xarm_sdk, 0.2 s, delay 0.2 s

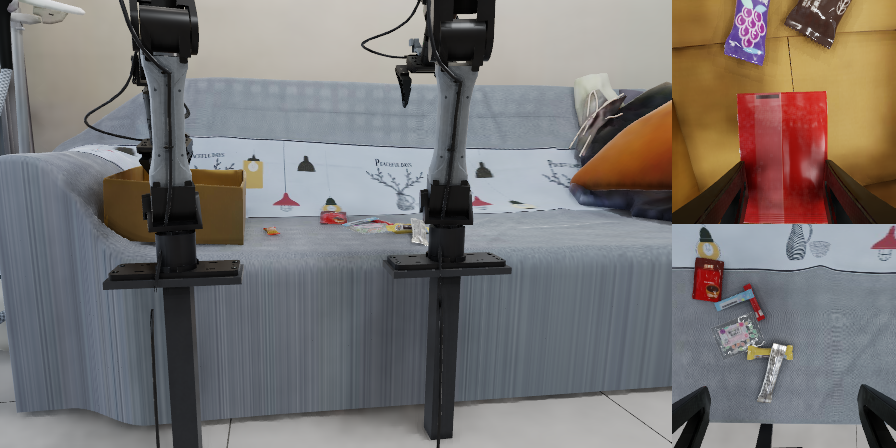R 272 -275 306, 46 -1 -89, 1 -100 2, 98. L 286 289 127, 27 -2 -96, -7 -100 0, 50. Camera -790 80 226, 97 -14 -18, -14 -99 0
right.set_servo_cartesian([271.9, -275.0, 306.1, 178.4, -27.7, 1.5])
right.set_gripper_position(850)
left.set_servo_cartesian([286.2, 288.9, 127.1, 179.9, -15.8, -4.1])
left.set_gripper_position(430)

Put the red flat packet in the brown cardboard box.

right.set_servo_cartesian([271.8, -274.9, 306.2, 178.5, -27.7, 1.5])
left.set_servo_cartesian([302.4, 302.2, 89.9, 179.7, -18.9, -5.7])
left.set_gripper_position(396)
